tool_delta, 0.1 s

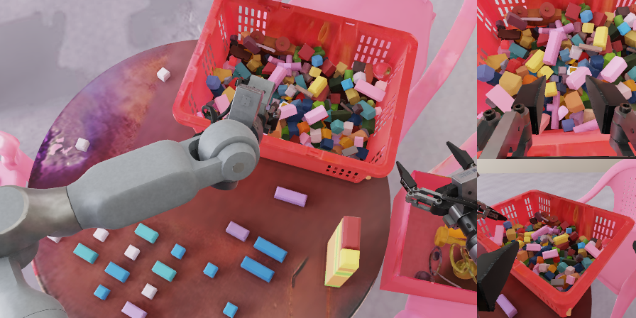R 320 897 377, -37 25 90, 93 1 38, 98. L 55 1009 537, 25 69 67, 94 0 -35, 39. Camera 1223, 0 93 38, 100 0 0

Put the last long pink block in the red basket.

L463478462518496481501
